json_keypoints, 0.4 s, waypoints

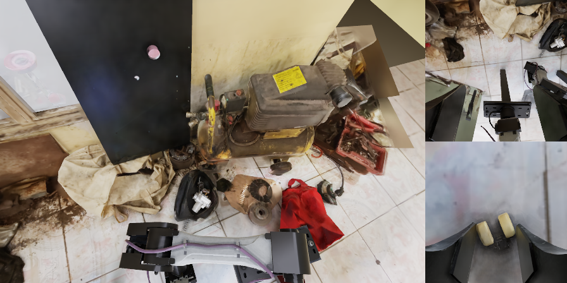R -18 -7 21, -70 -4 -71, -4 100 -2, 51. L 281 277 768, 47 1 -88, 2 -100 0, 87. Camera 54 -5 1014, 42 -25 -87, -26 -95 14
{"right": {"points": [65.9, -2.5, 106.2, -16.9, -42.6, 21.4, -19.8, 28.0, 20.3]}, "left": {"points": [224.6, 275.4, 874.3, 282.2, 223.3, 768.3, 279.8, 330.2, 768.4]}}

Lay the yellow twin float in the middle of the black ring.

{"right": {"points": [75.8, 17.9, 141.6, -6.0, 4.5, 53.6, -6.7, 34.3, 54.7]}, "left": {"points": [224.5, 275.4, 874.4, 282.1, 223.3, 768.5, 279.7, 330.2, 768.5]}}
